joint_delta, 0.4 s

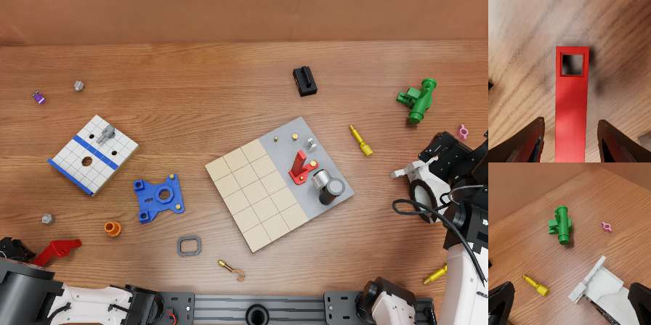R joints -27 55 51 -32 -2 13, 286 -384 260, 74 -35 -58, -53 -83 -18, 94. L joints 76 106 66 -57 7 -51, 97 524 42, 10 -14 -99, 81 59 0, 43. Camera 25 33 888, 36 0 -93, 0 -100 0

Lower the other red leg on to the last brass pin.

L494497476518509497492
